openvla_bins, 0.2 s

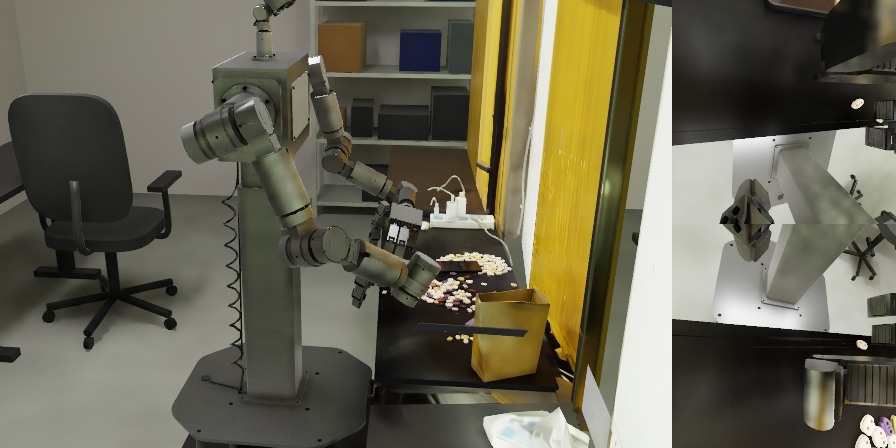R 92 184 1878, -46 80 39, -50 13 -86, 123, tips -60 -29 152, -100 -166 147, -80 -192 142, -6 -90 64. L 144 85 2120, -48 80 36, 30 53 -79, 123, tips -62 50 146, -91 187 128, -72 217 120, -11 105 32. Base. Camera 856, 0 -94 -34

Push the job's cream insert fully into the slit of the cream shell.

128 116 126 128 134 122 253 128 128 128 128 128 128 128 128 128 128 128 128 128 121 124 130 105 103 245 128 128 128 128 128 128 128 128 128 128 128 128 128 128 128
